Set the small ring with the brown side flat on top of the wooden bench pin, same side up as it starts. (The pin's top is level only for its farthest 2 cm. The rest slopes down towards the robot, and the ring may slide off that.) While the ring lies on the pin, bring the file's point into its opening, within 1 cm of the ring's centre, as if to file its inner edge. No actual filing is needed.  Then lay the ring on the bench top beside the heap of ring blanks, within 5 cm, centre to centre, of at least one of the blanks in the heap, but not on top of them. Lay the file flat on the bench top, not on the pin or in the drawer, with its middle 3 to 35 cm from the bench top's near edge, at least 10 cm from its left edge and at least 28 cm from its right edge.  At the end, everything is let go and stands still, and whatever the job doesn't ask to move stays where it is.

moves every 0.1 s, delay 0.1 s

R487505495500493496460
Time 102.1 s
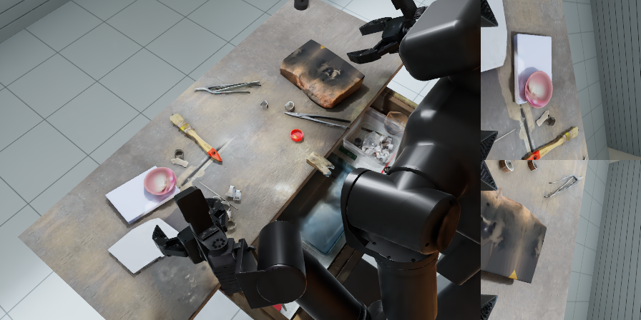C557 R571720490427559536542497591103e658709405 L463722361454558567582499557103e563712295

R473510489500487492460
R478507492500490494460
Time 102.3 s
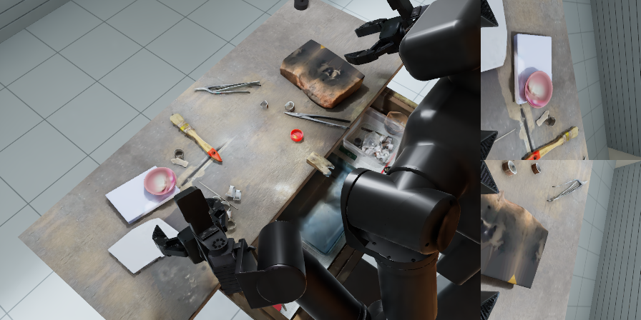C557 R567722488428563530534495594081e659708410 L463722361454558567582499557103e563712295

R477507491500489494461
R472510489499486492476
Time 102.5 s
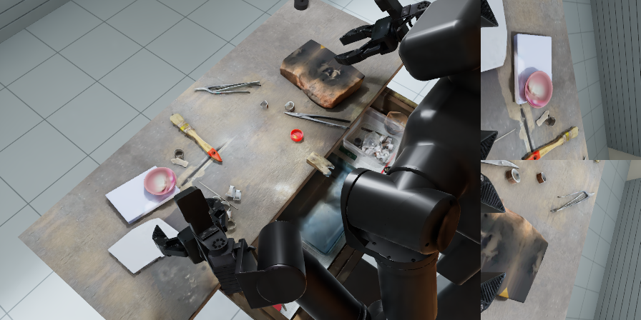C557 R563724486429566525528494596056e659707418 L463722361454558567582499557103e563712295

R478506492500489495486
R477506492500489494495
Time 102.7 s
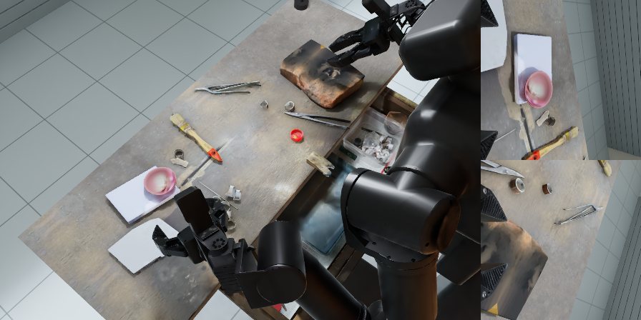C557 R558725485430569518519493598043e659706426 L463722361454558567582499557103e563712295

R471511488499486492500
R478505493500489495500
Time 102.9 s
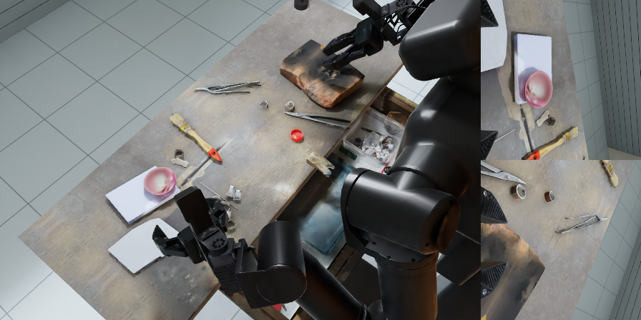C557 R552728482433573511509493599042e657704433 L463722361454558567582499557103e563712295

R478506493500489494500
R472510489500486492500
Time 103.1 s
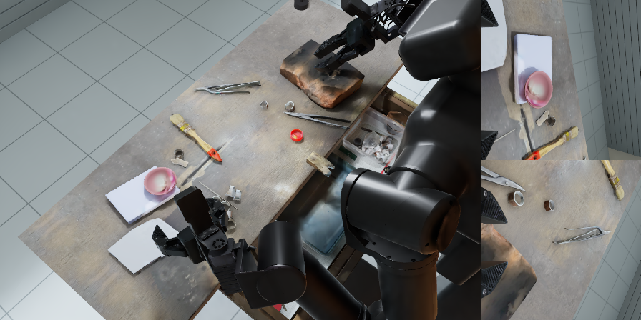C557 R549729480435576506502494600042e654702440 L463722361454558567582499557103e563712295

R478506493501490494500
R478506494501490494500
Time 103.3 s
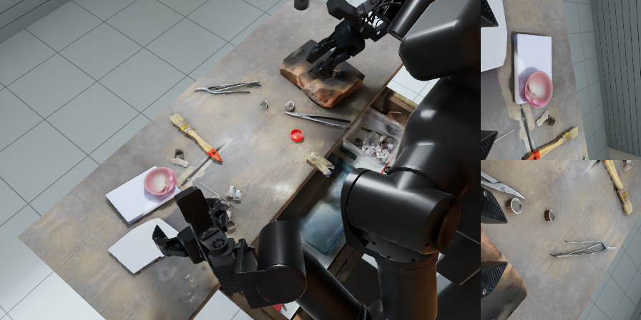C557 R544731479439579501493493600042e650700447 L463722361454558567582499557103e563712295

R472509490500486492500
R479505494500490494500
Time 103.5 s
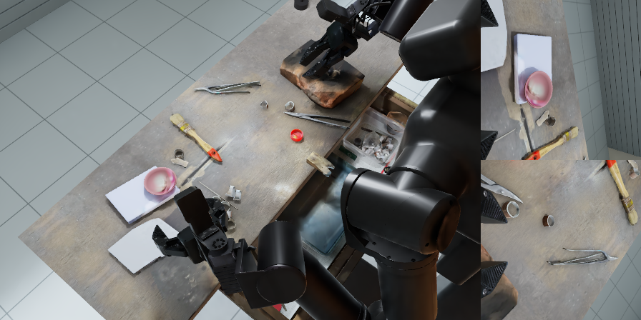C557 R539734476444582494483495598042e646697452 L463722361454558567582499557103e563712295

R480504495501491495500
R478507492500489494500
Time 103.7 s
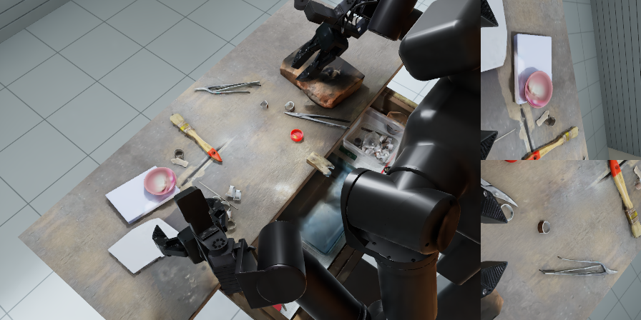C557 R535734475447584492477495597042e641695457 L463722361454558567582499557103e563712295

R478506493500489494500
R487502498501494497500
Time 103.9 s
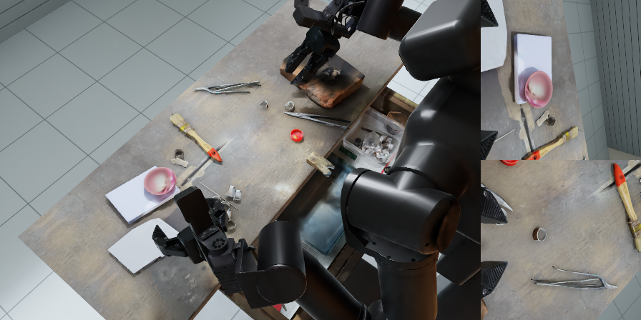C557 R531736473452587487469497595042e637693460 L463722361454558567582499557103e563712295

R489502498501496497500
R489504497500495497500
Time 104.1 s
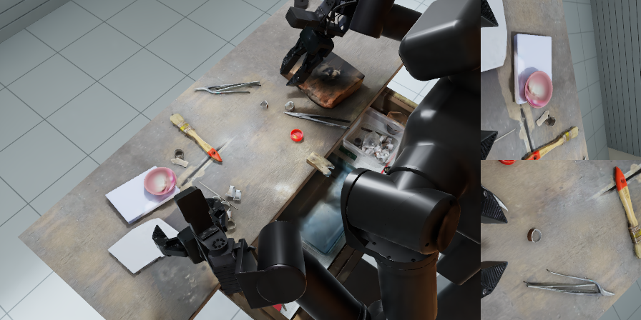C557 R529737473454588486466497594042e633691462 L463722361454558567582499557103e563712295

R488502496500495497500
R491502497500496498500
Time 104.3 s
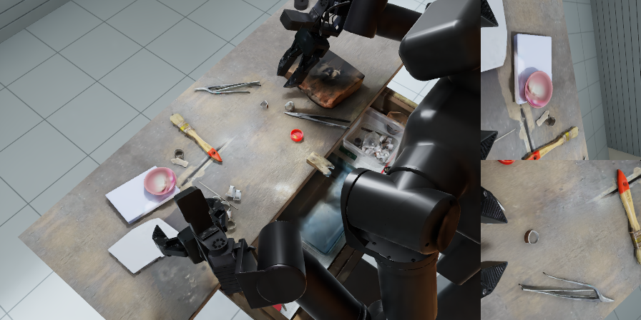C557 R527737472456588484463498593042e631690463 L463722361454558567582499557103e563712295

R492501498500496498500
R494502498500497498500
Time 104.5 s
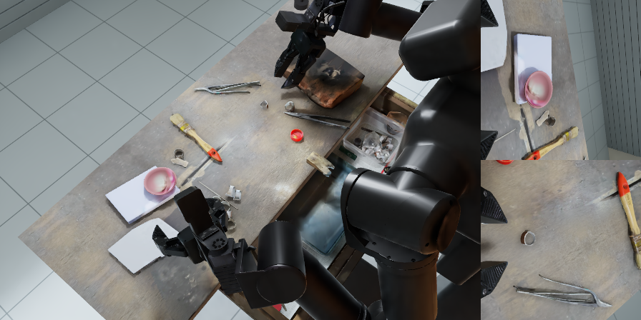C557 R525738471458589483460499592042e628689464 L463722361454558567582499557103e563712295

R493501498500497499500
R494502497500497499500
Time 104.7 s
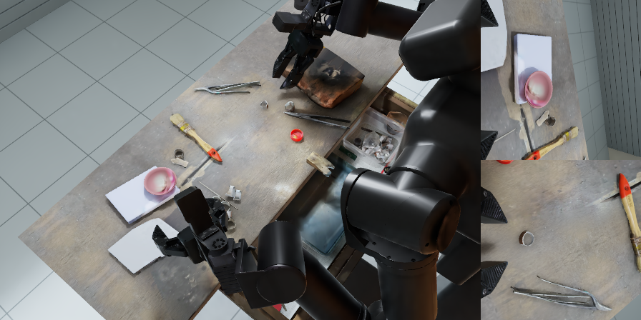C557 R524738471459589482458499591042e627688465 L463722361454558567582499557103e563712295

R494502498500497498500
R496501498
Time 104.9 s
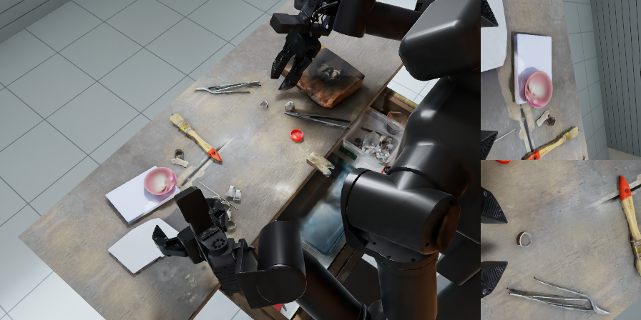C557 R523739470461590481457500590042e625688465 L463722361454558567582499557103e563712295

R497499500
hold
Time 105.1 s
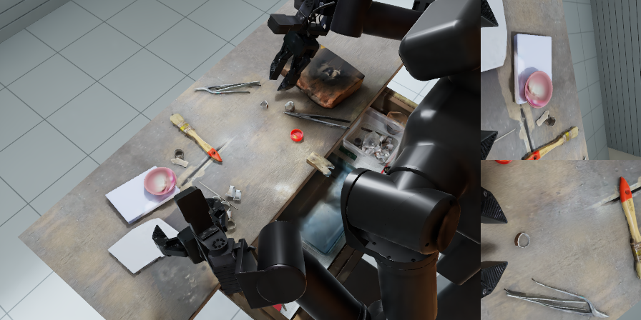C557 R523739470461590481456500590042e625688466 L463722361454558567582499557103e563712295

hold
hold
